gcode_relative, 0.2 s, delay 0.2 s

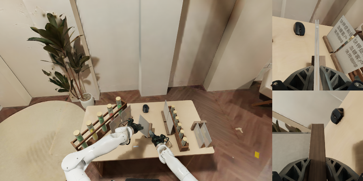R 577 -76 104, 89 44 -14, 9 -45 -89, 23. L 549 20 241, 68 -45 -58, -22 -88 42, 7. Camera -59 8 1243, 71 3 -71, 3 -100 -2

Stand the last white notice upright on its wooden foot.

T1 G91 G1 X-2.6 Y8.4 Z-2.4 A9.2 B1.8 C0.6 S0.0
T2 G91 G1 X3.2 Y-16.1 Z6.0 A8.8 B2.3 C0.6 S0.0
